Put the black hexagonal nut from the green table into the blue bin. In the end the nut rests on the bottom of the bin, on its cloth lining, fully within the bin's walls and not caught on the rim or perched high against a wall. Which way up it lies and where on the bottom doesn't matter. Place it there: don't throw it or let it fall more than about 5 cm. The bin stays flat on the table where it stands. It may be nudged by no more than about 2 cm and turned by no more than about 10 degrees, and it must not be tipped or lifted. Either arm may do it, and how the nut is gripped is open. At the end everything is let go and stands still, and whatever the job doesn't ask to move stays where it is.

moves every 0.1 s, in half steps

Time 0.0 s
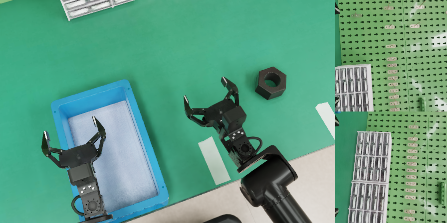C567 R521723366455498589589495545108e593721244 L440706335467484593594507534107e480722199

R522508504492506499500
R544516508482512497500
R562520511477518500500e536496501
R568520511475520499500e544494508
R567524511474518496500
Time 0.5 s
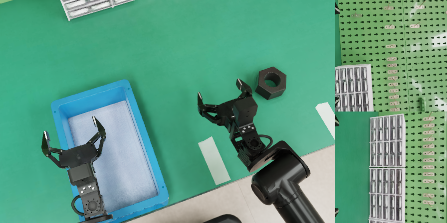C567 R532728369465514593594500535108e598720244 L440706335467484593594507534107e480722199

R567520511473518498500
R570520512473520498500e526494516
R572520513475520499500e531492525
R570518514476518495500
R570520514475520497500
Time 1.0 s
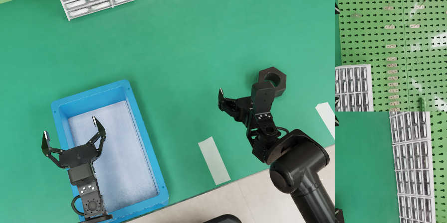C567 R551736371484540590599504516108e602719248 L440706335467484593594507534107e480722199

R567520515475520499500
R567524515473520498500e509492538
R566526517475520499500e513490544
R568530518475520497500
R561534513475520497500
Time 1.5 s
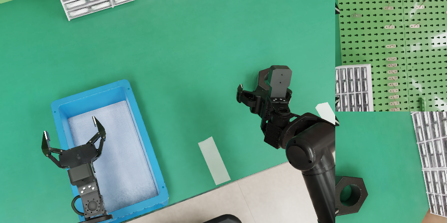C567 R567745374500561579600503497108e601718255 L440706335467484593594507534107e480722199

R549528512478516500500
R537522510483512500500e509490533
R531518510487510499500e518488531
R527516508490508498500
R522514504489508500500
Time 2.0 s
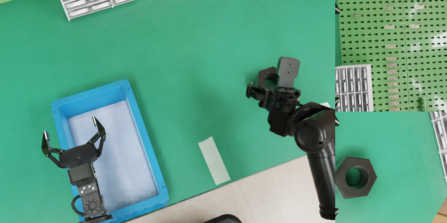C567 R576751375508571569599501487108e601716262 L440706335467484593594507534107e480722199

R518510505491506501500
R513508505494504500500e515492517
R512508502494504500500e520490514
R514510503494504498500
R512510502496504500500
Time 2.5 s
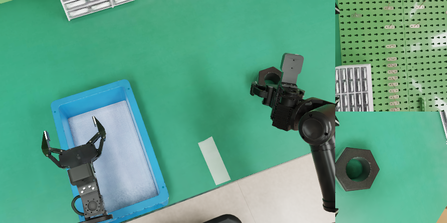C567 R580753376511575565598500483108e602715265 L440706335467484593594507534107e480722199

R510508502496504500500
R508504501
Re509496505
Re511496504
hold
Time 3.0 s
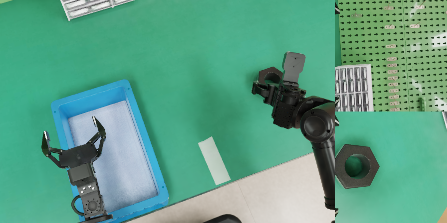C567 R581753376512576564598500481108e603714267 L440706335467484593594507534107e480722199

hold
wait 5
R501522513
R503544527498498499500
R504556534
R504554540
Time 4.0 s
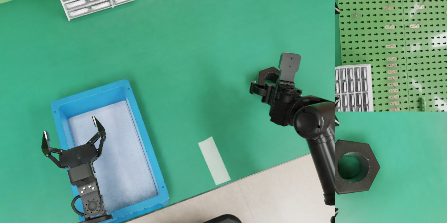C567 R581763381511577563598500482108e603713270 L440706335467484593594507534107e480722199

R504544534
R504530527e503486527
R503516520e505488519
R501508513
R497502507500498500460
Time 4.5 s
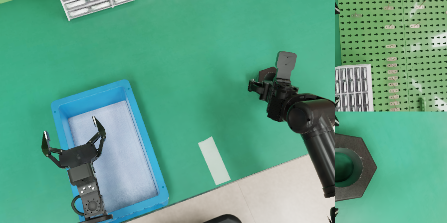C567 R582769386512577562598500482105e603711274 L440706335467484593594507534107e480722199

R500498504502498501460
R501496503502498501460
R502498501501500498460
R499496502501500498460
R499496502500500500460
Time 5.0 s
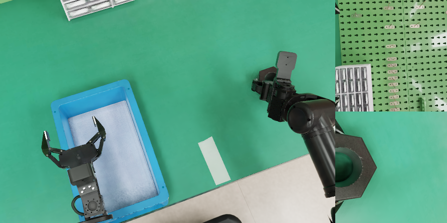C567 R582769386512577563598499483086e604710275 L440706335467484593594507534107e480722199

R499474502
R499452502
R500422506
R500404504
R494408504
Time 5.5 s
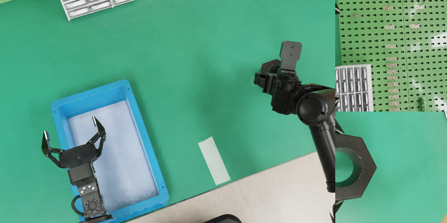C567 R582754386512577562599499483086e604710276 L440706335467484593594507534107e480722199

R491426501
R490462498
R497486503
hold
hold
R494490498500496500490 L493500497
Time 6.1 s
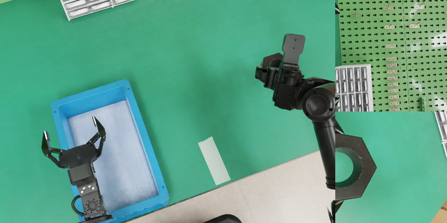C567 R580747385511577563599499483086e603709277 L440706335467484593594507534107e479722199

R491480496500494500490 L483500494
R472464489502488501490 L472500489500496500500e454498486
R455456483502482501490 L465500486e441496481
R448454480502478501490 L470498488499498504500
R441464475502480501490 L465496486499496502500
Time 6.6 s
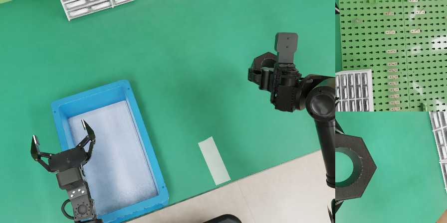C567 R571739381502577564600500497086e603709277 L433706332465484592593507537107e471721196

R435474473500480500490 L455498483500494500500e450492485
R432482471500478500490e509494505 L453500482e437488480
R434482472502478501490e516490508 L456500485499496502500
R436488471501480498490 L456502485
R432490470501480498490 L453502482500494500500e462488487
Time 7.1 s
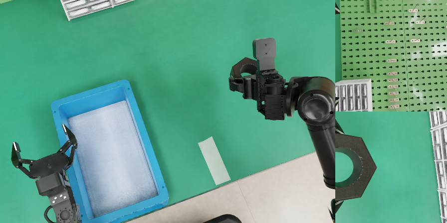C567 R554735374490577563599500515086e603708279 L421706328460484590591506541107e462720193

R430492471500478500490e503494510 L457502483499494502500e458486486
R431492469500478500490e508490512 L465502486
R436494471501478498490 L466502487500496500500
R432496470502478501490 L472502489
R431496469502478501490 L481502493
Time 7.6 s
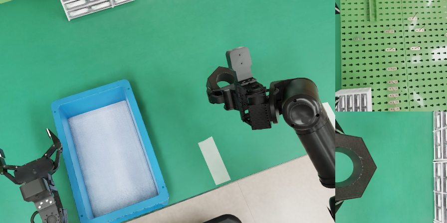C567 R537734366478577560594500534086e602707281 L413706325458484589590506544107e457718191

R431498469501480498490 L483502494e483494494
R430498471500480500490e495488519 L489502496e483494494
R430498471500478500490e500484523 L496502499
R436500471501478498490
R432498470500478500490
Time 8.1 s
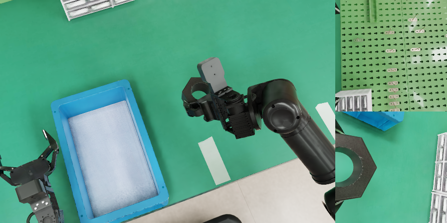C567 R520734358467577555586500551086e599705285 L412706324458484589590507544107e455717191

R432500470500480500490
R432500470501480498490
R433500468501478498490e486482525
R431498469502478501490e487478527
R435500473502480501490
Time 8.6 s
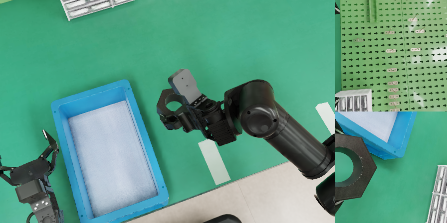C567 R502734350457577548575500566086e594702290 L412706324458484589590507544107e454717191

R434500470501480498490
R432498470500480500490
R432498470500478500490
R434500470501480498490e473474526
R432498470503480499490e472470528
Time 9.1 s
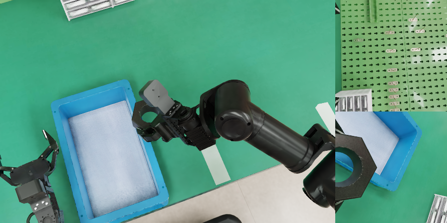C567 R485734342449577539562500579086e586698294 L412706324458484589590507544107e454717191

R432498470502478501490
R434498472502478501490
R434498472501480498490
R434498472501480498490
R432502470502480501490
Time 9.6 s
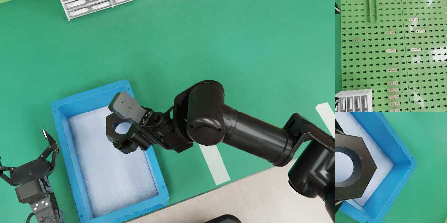C567 R470734335443577530547501588086e577692298 L412706324458484589590507544107e454717191

R434508472502480501490
R434512470501478498490e457466516
R445528476503488499490e461476506
R453544482
R459558478
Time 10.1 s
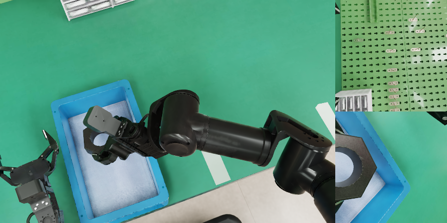C567 R454740328439576523536500593086e566688299 L412706324458484589590507544107e454717191

R472566483
R487574490
R498576495
R498548495
R500538496e494498500
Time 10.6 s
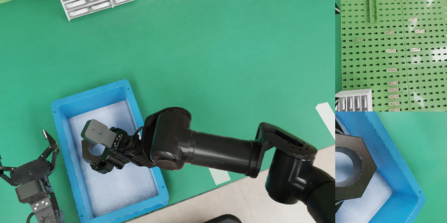C567 R451754326440576523535500594086e562691295 L412706324458484589590507544107e454717191

R498536499e496496500
R504540501
R502532501
R501526498
R501522498
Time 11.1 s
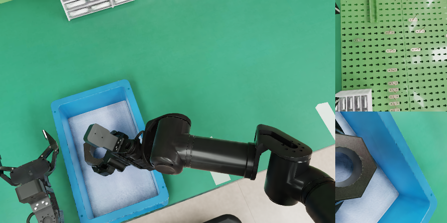C567 R451762327440576523535500593086e561692294 L412706324458484589590507544107e454717191

R501518498 Le490496498
R499516497 Le490496498
R501516498
R501518498
R501514498e494494504
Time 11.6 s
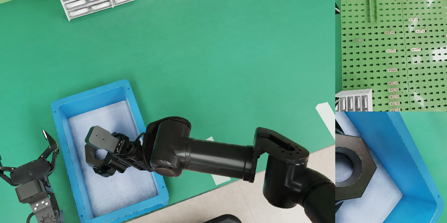C567 R451766326439576523536500593086e560692293 L412706324458484589590507544107e453716190

R499506497e496492505
R500500504
R502500505
hold
hold
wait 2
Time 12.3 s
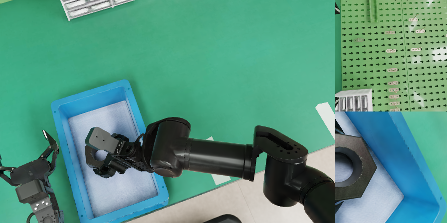C567 R451767326440576523535500594086e560692293 L412706324458484589590507544107e453716190

R499500502500500500522
R499500502500500500522
R500500500500500500519
R499500497498498499507
hold
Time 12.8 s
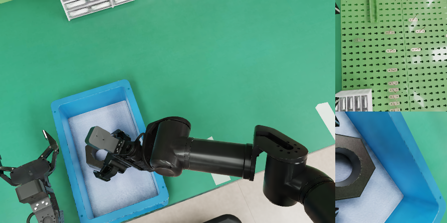C567 R451766326439576523535500594107e560691294 L412706324458484589590507544107e453716190

hold
hold
R501480498
R501458498
R499422504
